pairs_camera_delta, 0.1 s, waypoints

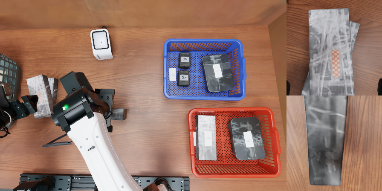R -134 57 540, 0 13 99, 4 -99 13, 97. L -466 24 564, -11 -41 91, 96 -28 0, 86. Camera 699, -4 -13 -99

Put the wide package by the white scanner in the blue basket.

R: position x=-3 y=-1 z=+12 rotation rx=-0.4 ry=+2.4 rz=-1.7 grip=+1 | L: position x=-3 y=-2 z=+0 rotation rx=+0.6 ry=-0.6 rz=-0.8
